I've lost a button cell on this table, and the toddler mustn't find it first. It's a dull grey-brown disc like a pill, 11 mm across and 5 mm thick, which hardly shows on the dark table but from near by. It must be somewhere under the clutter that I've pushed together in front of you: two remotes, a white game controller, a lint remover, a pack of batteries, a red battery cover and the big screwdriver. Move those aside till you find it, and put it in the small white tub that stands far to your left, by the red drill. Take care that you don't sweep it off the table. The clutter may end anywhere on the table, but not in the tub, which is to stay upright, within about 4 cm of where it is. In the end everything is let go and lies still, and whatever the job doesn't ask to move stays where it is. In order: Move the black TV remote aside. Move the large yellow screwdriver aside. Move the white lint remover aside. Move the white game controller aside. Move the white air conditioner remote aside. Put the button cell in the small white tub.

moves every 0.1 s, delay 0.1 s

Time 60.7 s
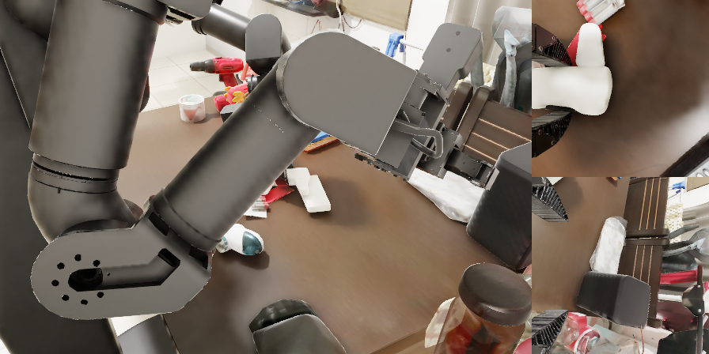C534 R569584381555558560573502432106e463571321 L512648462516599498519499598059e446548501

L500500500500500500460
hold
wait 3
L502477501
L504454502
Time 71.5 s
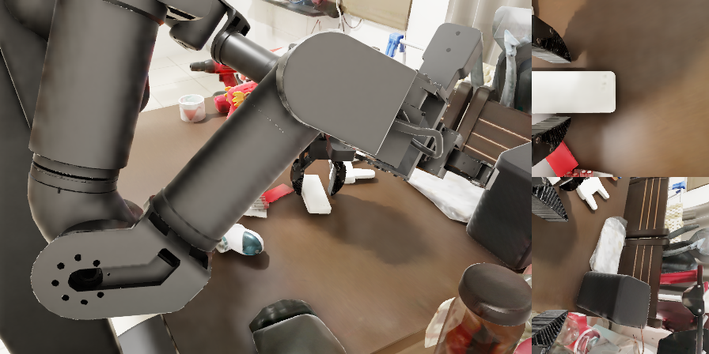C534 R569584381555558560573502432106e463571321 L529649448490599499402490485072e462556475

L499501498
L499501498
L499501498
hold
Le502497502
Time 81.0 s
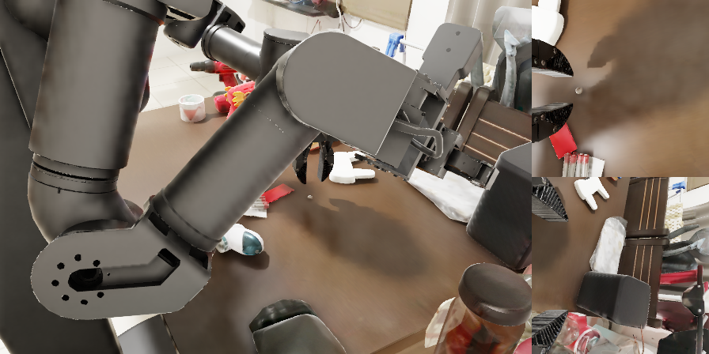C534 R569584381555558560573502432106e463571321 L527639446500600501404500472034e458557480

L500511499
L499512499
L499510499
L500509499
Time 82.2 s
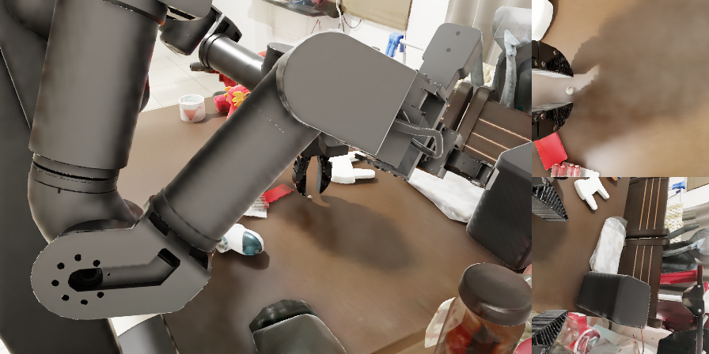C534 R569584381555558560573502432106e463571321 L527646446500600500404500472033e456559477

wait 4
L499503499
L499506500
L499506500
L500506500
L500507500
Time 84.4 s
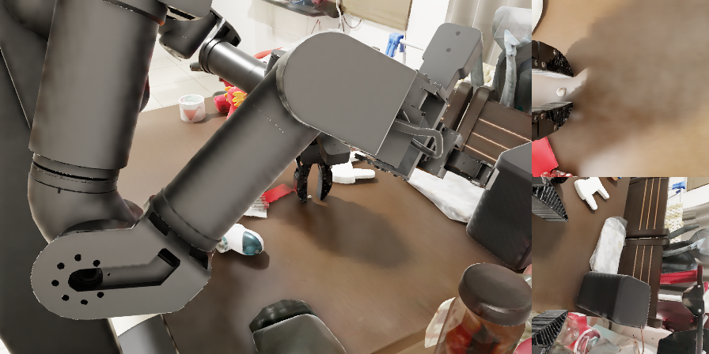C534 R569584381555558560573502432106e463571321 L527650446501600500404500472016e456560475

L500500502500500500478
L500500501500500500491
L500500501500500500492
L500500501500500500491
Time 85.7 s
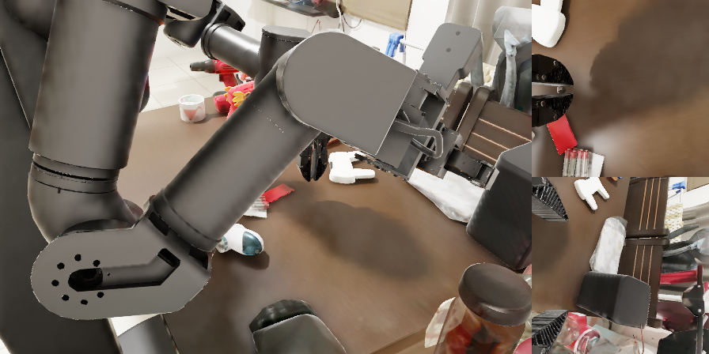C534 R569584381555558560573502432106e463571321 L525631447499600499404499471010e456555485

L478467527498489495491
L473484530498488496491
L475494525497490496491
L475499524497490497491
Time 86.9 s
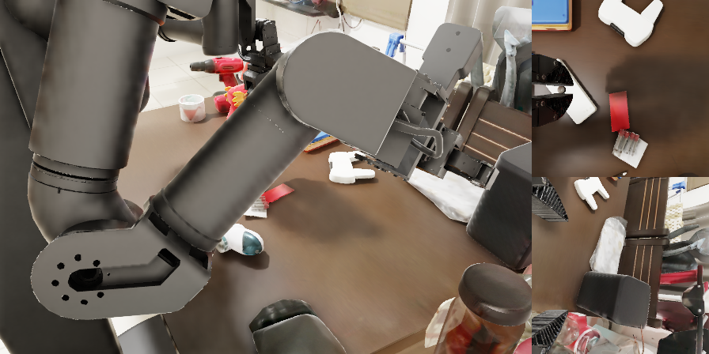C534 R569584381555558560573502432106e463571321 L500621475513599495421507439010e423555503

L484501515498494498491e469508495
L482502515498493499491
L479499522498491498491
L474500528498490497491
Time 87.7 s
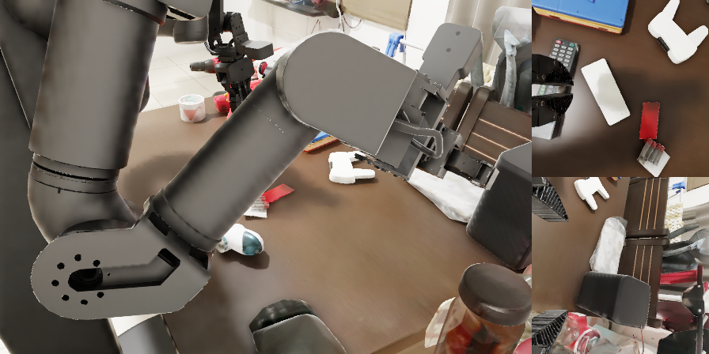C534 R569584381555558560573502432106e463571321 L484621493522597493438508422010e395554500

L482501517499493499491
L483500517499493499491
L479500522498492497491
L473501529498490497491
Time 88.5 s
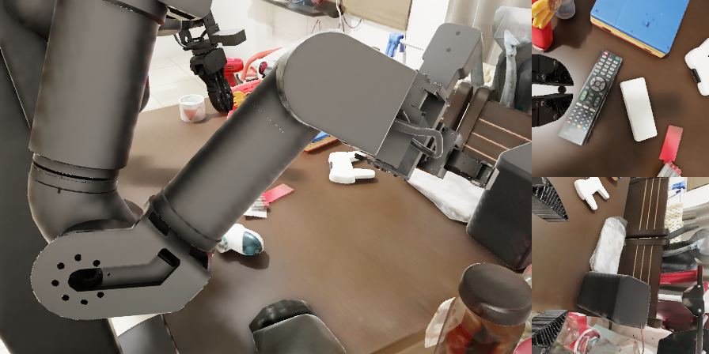C534 R569584381555558560573502432106e463571321 L470621507529595493454508411010e375551491

L482501519499493499491
L482501520499493499491
L479500523498491497491
L472501529498489498491
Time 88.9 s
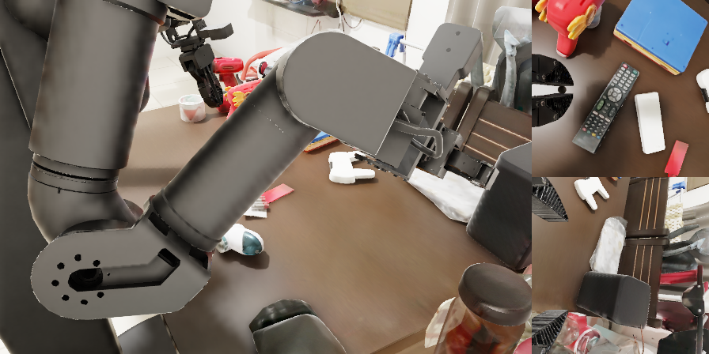C534 R569584381555558560573502432106e463571321 L462621516533594494465507407010e369551485

L481501519499493499491
L481501519499493499491
L478501522498491498491
L472501529498489498491
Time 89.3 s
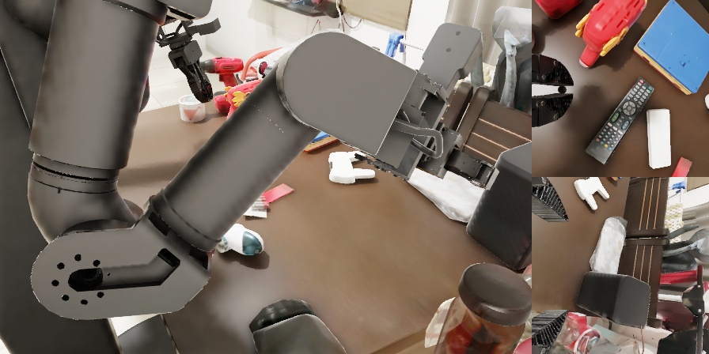C534 R569584381555558560573502432106e463571321 L452621526537593496477505403010e365551479

L482500518499493498491
L482500519499493498491
L478501522498492498491
L473501527498490498491
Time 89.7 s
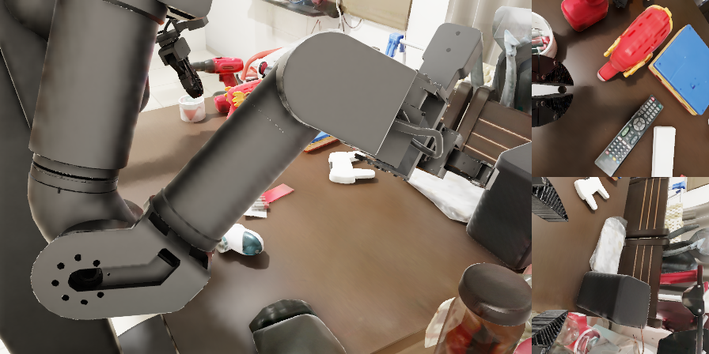C534 R569584381555558560573502432106e463571321 L445621534540592498487504401010e363552475

L482501518499493498491
L485501515499494499491
L486500513498495499491
L487500514499495499491
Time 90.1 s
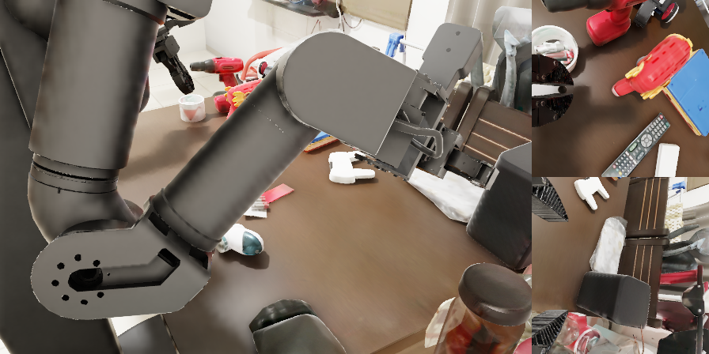C534 R569584381555558560573502432106e463571321 L439621539542591499494502400010e363552473

L490500512500496499491
L492500509499496499491
L493500507499497499491
L494500506500498499491
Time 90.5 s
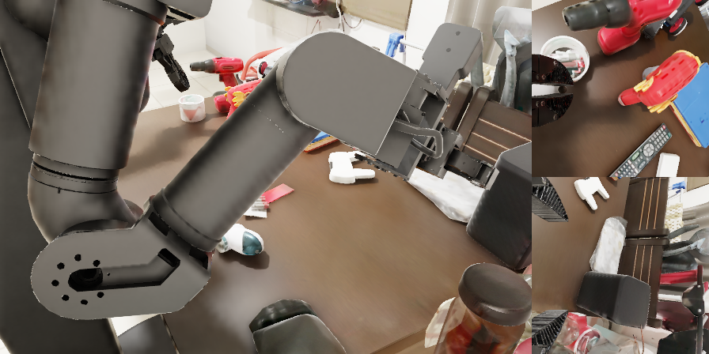C534 R569584381555558560573502432106e463571321 L436621543543590501499501400010e363552473

L494501506500498499491
L493501506499497499491
L494500506499497500491
L496500504
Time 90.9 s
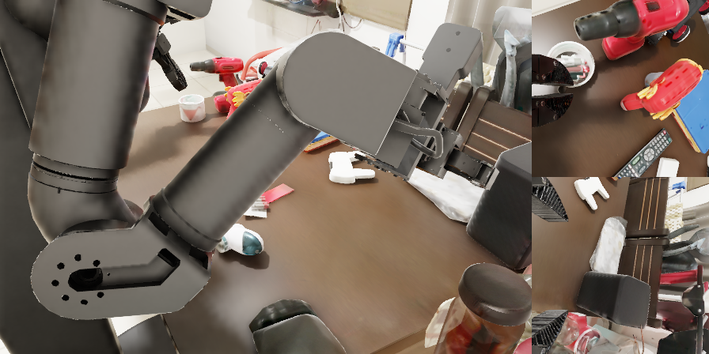C534 R569584381555558560573502432106e463571321 L434621545544590501502500400010e363552473

L498500502
hold
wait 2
L500509512
L501517522
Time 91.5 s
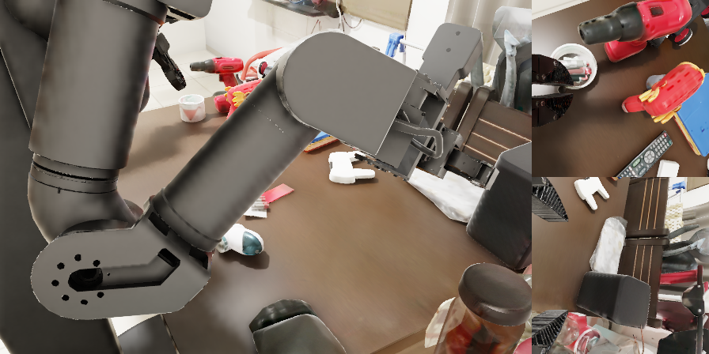C534 R569584381555558560573502432106e463571321 L433622547544590501502501400010e364552475

L502519523
L502513514
L504512508
L506514505
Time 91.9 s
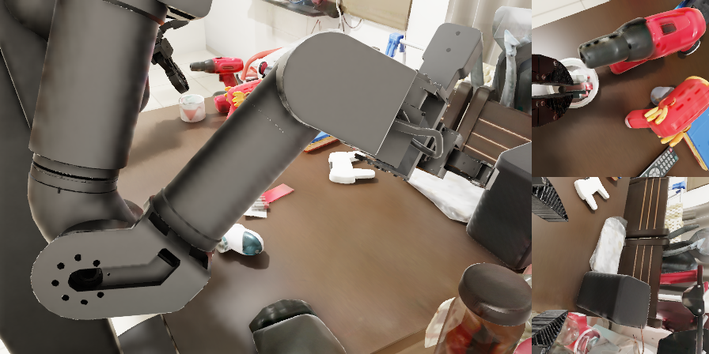C534 R569584381555558560573502432106e463571321 L434628554543590502502501400010e368553479

L506514503
L504511503
L503509503
L503508503
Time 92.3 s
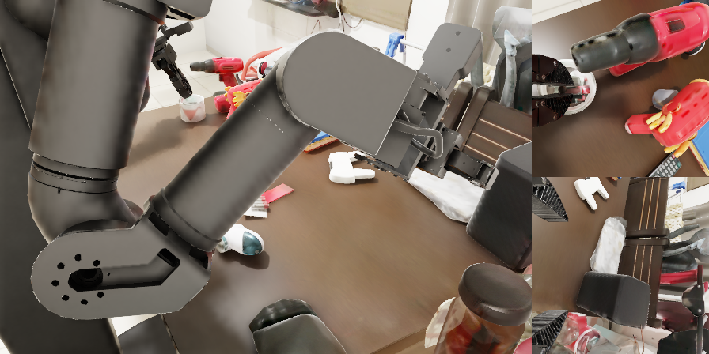C534 R569584381555558560573502432106e463571321 L436633556544590501502500400010e370555481

L503508502
L503507502
L503507502
L502505502
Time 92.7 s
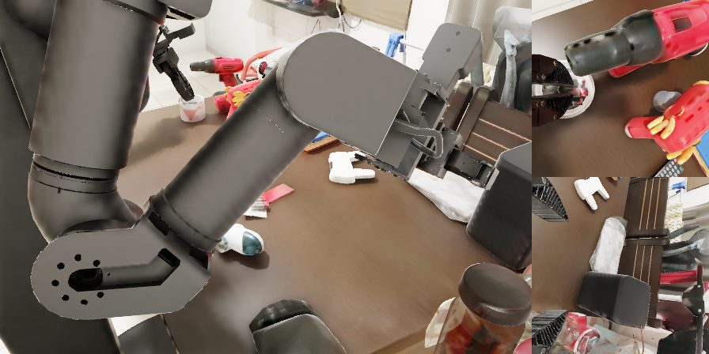C534 R569584381555558560573502432106e463571321 L437635556544590501502500400010e372555482

L500503501
hold
hold
hold
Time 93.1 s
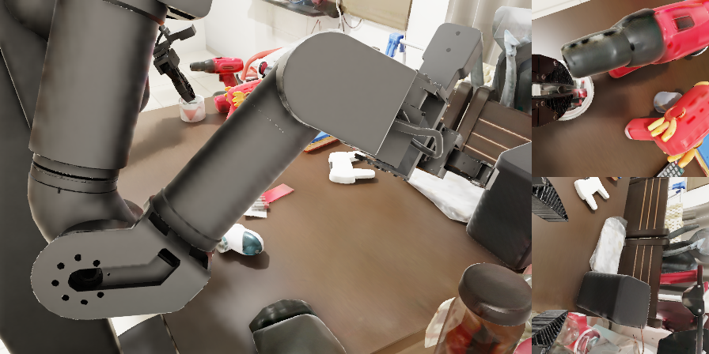C534 R569584381555558560573502432106e463571321 L437635557544590501502500400010e372556482

L500501501500500500519
L500501500500500500519
L500500500500500500516
L500500500500500500507
hold
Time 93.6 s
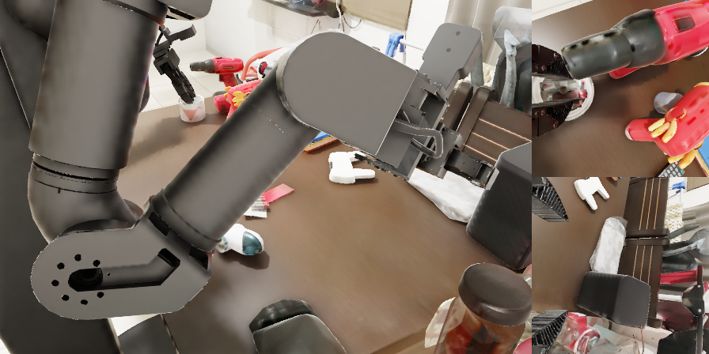C534 R569584381555558560573502432106e463571321 L437636557544590501502500400027e372555482

hold
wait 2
L491482499
L483464499
L478454502
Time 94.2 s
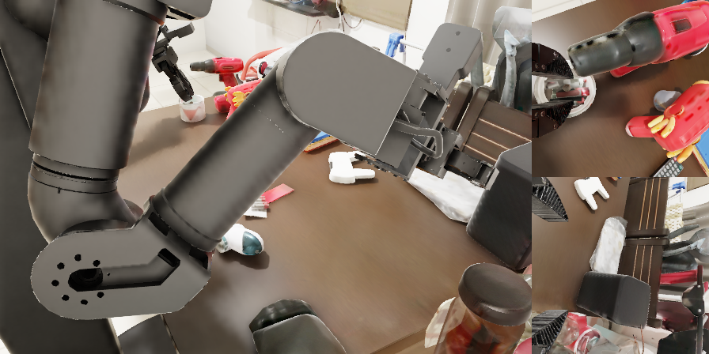C534 R569584381555558560573502432106e463571321 L434629556544590501502500400028e369554481

L477455502
L486473502
L495491502
hold
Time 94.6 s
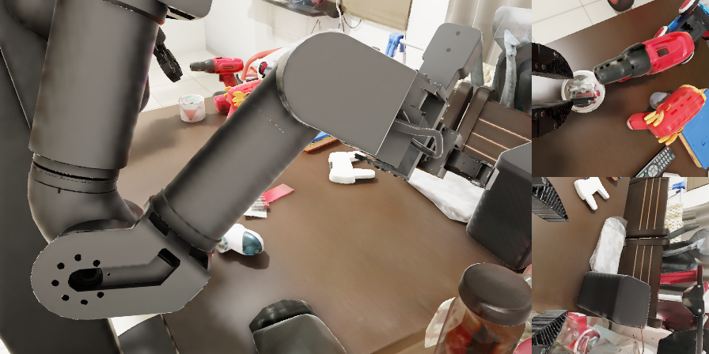C534 R569584381555558560573502432106e463571321 L428618557544590502502501400028e364550480

hold
hold
hold
hold
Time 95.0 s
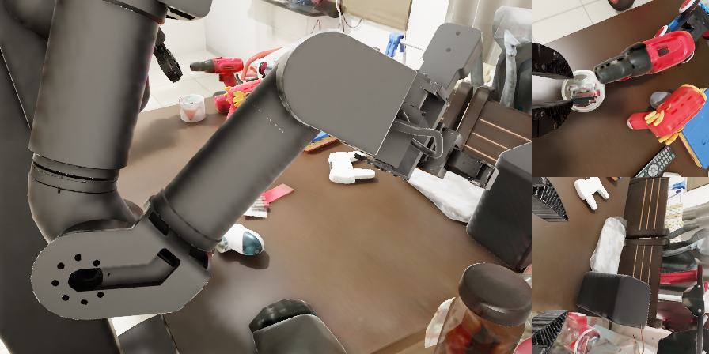C534 R569584381555558560573502432106e463571321 L428618557544590501502500400028e364550480

hold
hold
hold
hold
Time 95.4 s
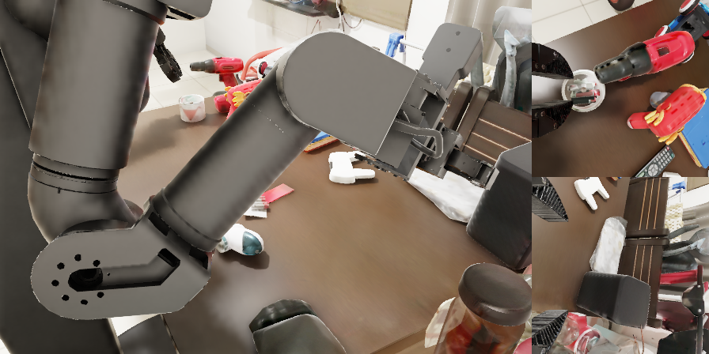C534 R569584381555558560573502432106e463571321 L428618557544590501502500400028e364550480

hold
hold
hold
hold
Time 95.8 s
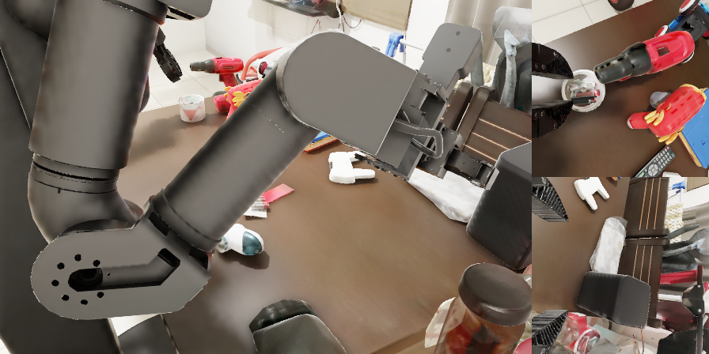C534 R569584381555558560573502432106e463571321 L428618557544590501502500400028e364550480

done
